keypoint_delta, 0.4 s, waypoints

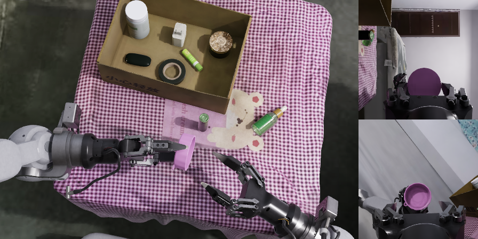R 59 998 218, -83 -27 49, 28 56 78, 88. L 8 983 247, 100 -8 -3, -8 -100 0, 69. Camera 1172, 0 95 30, 100 0 0

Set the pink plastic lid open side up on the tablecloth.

R456487528499501500499501500 L500499501501515499499488499
